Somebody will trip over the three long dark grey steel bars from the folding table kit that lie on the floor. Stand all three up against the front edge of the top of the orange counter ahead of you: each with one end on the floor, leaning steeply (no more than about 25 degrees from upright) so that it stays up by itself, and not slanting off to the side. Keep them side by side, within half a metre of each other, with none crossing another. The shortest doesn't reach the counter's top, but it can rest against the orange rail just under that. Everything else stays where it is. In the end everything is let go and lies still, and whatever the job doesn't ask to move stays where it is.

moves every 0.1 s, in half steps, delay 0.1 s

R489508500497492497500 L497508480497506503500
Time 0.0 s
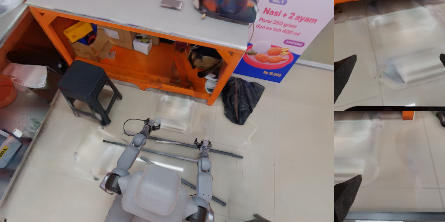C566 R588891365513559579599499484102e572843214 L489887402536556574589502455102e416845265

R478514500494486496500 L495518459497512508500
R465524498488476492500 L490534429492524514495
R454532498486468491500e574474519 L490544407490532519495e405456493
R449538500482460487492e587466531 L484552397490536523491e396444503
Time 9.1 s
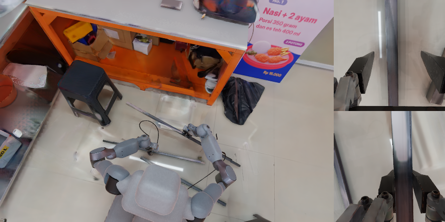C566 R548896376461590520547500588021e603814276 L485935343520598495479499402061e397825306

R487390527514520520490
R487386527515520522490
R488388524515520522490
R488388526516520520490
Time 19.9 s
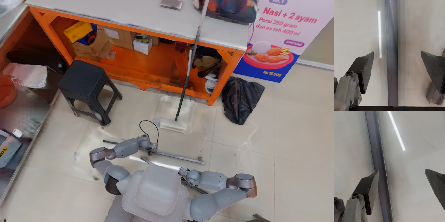C566 R548924287489599510551497586060e623788267 L485935343520598495479499402061e397825306

R510562475488488492500
R509548486491492493500
R504526494495496498500e478506536
R501510497e486496525
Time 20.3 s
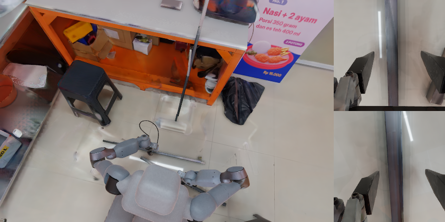C566 R548933283493600503546501589060e617791276 L485935343520598495479499402061e397825306

R506500504
R504500505
R501500504
R501500504
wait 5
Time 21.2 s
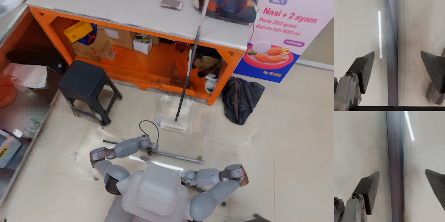C566 R549934284493600503545500589060e616791279 L485935343520598495479499402061e397825306

L501508504
L504514505
L505526507502500499493
L506536504502500499493
L503536497498498501489
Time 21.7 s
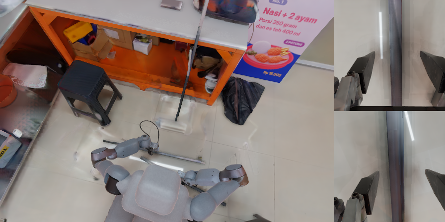C566 R549934284493600503545500589060e616791279 L487939344521598496479500402056e399827305

L502530495498500501492
L502522499501500502489
L500516500501500502493e511514485
L500508500500500500460e506512487
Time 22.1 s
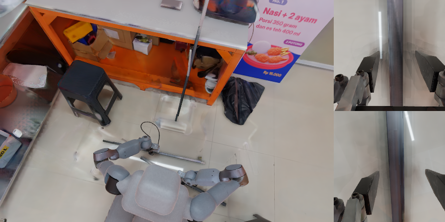C566 R549934284493600503545500589060e616791279 L487944344520598496478500402044e402829305

L499504498499498498460
L498500501500500500468
L497500499498500501483
L497500497498500501483
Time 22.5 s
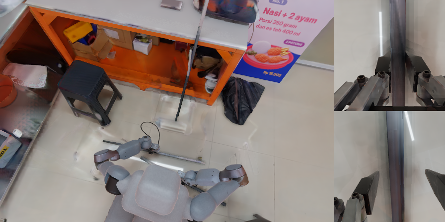C566 R549934284493600503545500589060e616791279 L487944344520598495479500402018e402830303

L497500499500500500483
L499490498
L499480498
L503462501
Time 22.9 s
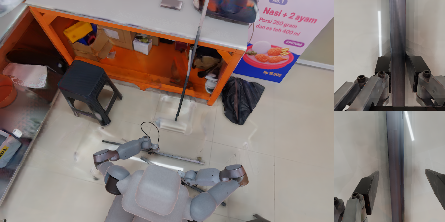C566 R549934284493600503545500589060e616791279 L486943343519598495479499402018e401829304

L508446503
L509440507
L512440508
L511454506e493498492
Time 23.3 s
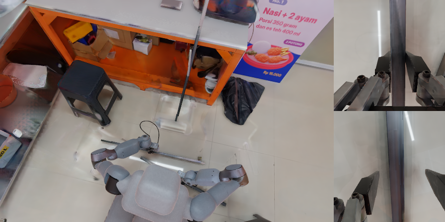C566 R549934284493600503545500589060e616791279 L486933343519598495479499402018e398827304

L508466505e498504488
L508482503
L505492502
L504496505
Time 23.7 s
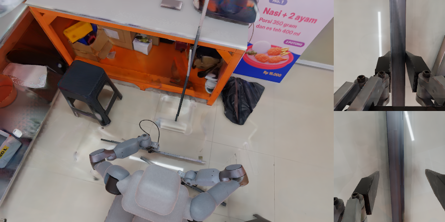C566 R549934284493600503545500589060e616791279 L487930343520598495479499402018e397827303

L504496505
L504496505
L503496503
L503496503
L503498501
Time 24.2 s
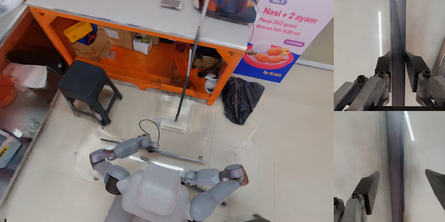C566 R549934284493600503545500589060e616791279 L487929343520598495479499402018e397827303

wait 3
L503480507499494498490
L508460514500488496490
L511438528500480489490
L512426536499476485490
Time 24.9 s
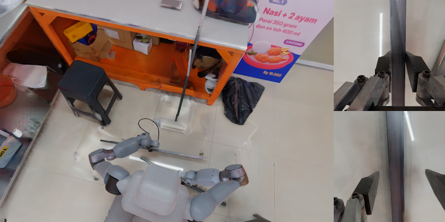C566 R549934284493600503545500589060e616791279 L489922346524597497487500401013e397828300

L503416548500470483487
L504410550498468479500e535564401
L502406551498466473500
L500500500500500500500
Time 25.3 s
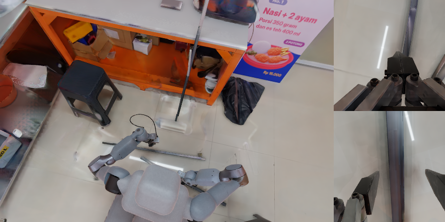C566 R549934284493600503545500589060e616791279 L491903357539592503508500400000e399833291

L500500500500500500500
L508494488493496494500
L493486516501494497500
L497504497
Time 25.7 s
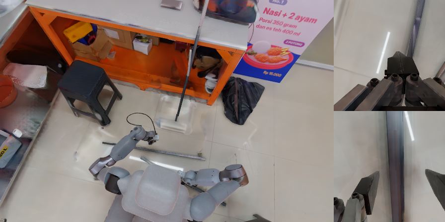C566 R549934284493600503545500589060e616791279 L491902357539592503508500400000e400835288

L498506494
L498506494
L498506494
L497506497
L497504497
hold
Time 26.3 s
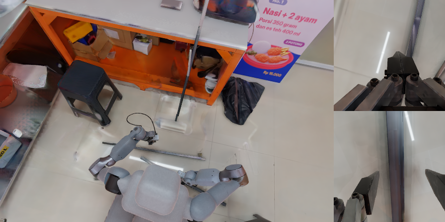C566 R549934284493600503545500589060e616791279 L491903357539592503508500400000e400835288

hold
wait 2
L490510491501504502540
L478520481500508506540
L468544467500512511540
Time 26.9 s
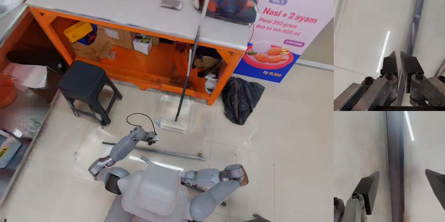C566 R549934284493600503545500589060e616791279 L488905355537593502506500400027e399834287

L465560460499516513533
L472586459498518516521
L481600467500520517511e525516497
L497592475499516515500e538524498
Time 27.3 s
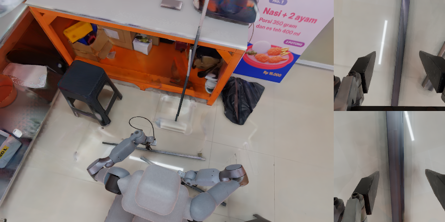C566 R549934284493600503545500589060e616791279 L483921349526596499492501400059e399834287

L506578483498512511500
L507556495498508507500
L506542498498506505500
L503520501
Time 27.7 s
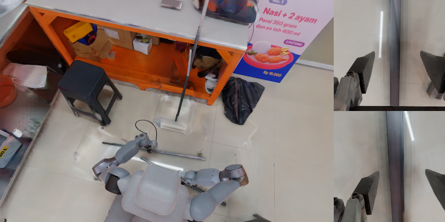C566 R549934284493600503545500589060e616791279 L484933346520598496485499401060e404838287

L503506501e510506494
Le505506492
hold
hold
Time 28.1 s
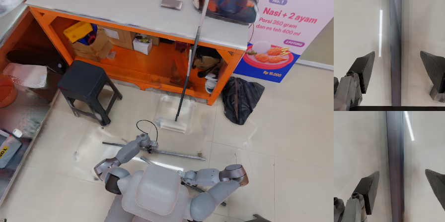C566 R549934284493600503545500589060e616791279 L484934346520598496485499401060e405838288

hold
Le484486519
Le470472539
L495500504e464462552
Le468458555
